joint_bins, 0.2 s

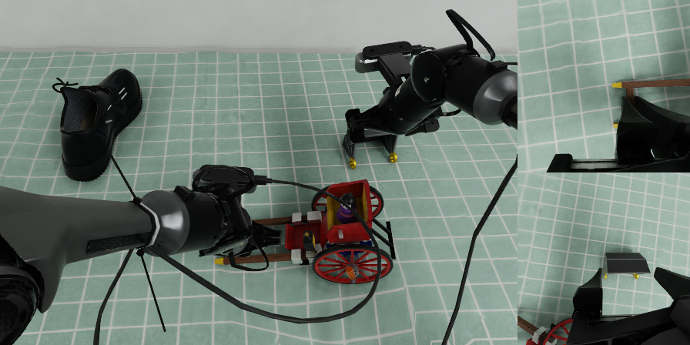R joints 14 120 -101 0 47 5, 511 -164 76, 42 8 -90, 18 -98 0, 96. L joints -41 108 -59 34 27 -64, 335 85 15, 40 -3 -91, -8 -100 0, 12. Camera 12 52 577, 63 -1 -77, -1 -100 1

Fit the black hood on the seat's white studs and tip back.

128 133 126 129 124 127 248 128 128 128 128 128 128 16
